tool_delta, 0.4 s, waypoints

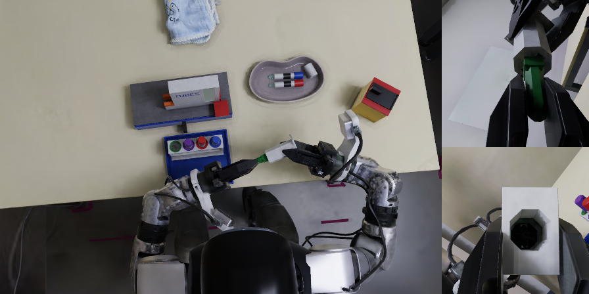R 128 749 108, -95 -21 24, -3 81 58, 26. L 63 763 83, 90 -23 38, 23 97 3, 11. Camera 921, 0 99 15, 100 0 0

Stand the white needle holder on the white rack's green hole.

R497501501500499501474 L504500489500502490489
